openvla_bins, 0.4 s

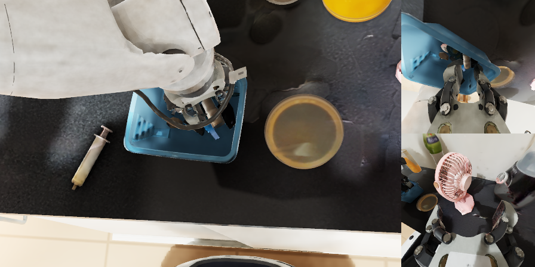R 372 -43 493, -23 -78 59, 94 -34 -9, 120. L 12 -46 702, 21 22 95, 90 -42 -10, 23. Camera 699, -23 -28 -93

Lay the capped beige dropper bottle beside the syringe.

128 128 128 128 128 128 255 131 132 146 129 129 127 43
